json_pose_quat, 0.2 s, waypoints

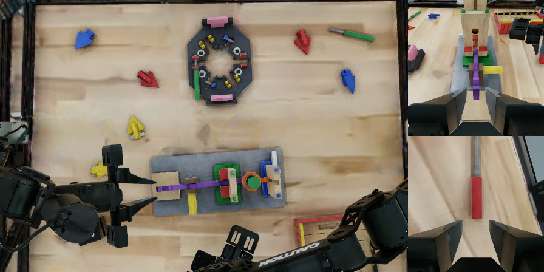R -247 -35 49, -26 -9 -96, -89 40 21, 34. L -65 125 118, 6 -82 -57, -100 -7 -1, 26. Camera 3 -4 870, 5 3 -100, 0 -100 -3
{"right": {"position": [-0.247, -0.035, 0.049], "rotation": [0.137, 0.548, -0.824, -0.035], "gripper": 0.034}, "left": {"position": [-0.065, 0.125, 0.118], "rotation": [0.313, 0.646, -0.608, 0.340], "gripper": 0.026}}

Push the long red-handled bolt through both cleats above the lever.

{"right": {"position": [-0.249, -0.037, 0.044], "rotation": [0.139, 0.547, -0.825, -0.035]}, "left": {"position": [-0.064, 0.125, 0.117], "rotation": [0.309, 0.650, -0.608, 0.335]}}
